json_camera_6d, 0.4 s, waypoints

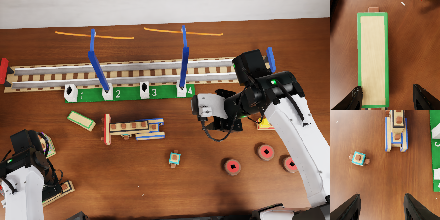R 110 26 730, -54 30 78, -7 -95 32, 44. L -342 223 798, -23 46 86, -50 -81 30, 51. Camera 899, 0 -37 -93
{"right": {"position": [0.110, 0.026, 0.730], "rotation": [-0.836, -0.119, -0.536, -0.069, -0.946, 0.318], "gripper": 0.044}, "left": {"position": [-0.342, 0.223, 0.798], "rotation": [-0.837, 0.359, -0.413, -0.497, -0.815, 0.299], "gripper": 0.051}}

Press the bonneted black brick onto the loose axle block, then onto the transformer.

{"right": {"position": [0.110, 0.027, 0.729], "rotation": [-0.838, -0.119, -0.533, -0.071, -0.944, 0.322], "gripper": 0.044}, "left": {"position": [-0.348, 0.244, 0.823], "rotation": [-0.842, 0.347, -0.412, -0.490, -0.812, 0.317], "gripper": 0.050}}
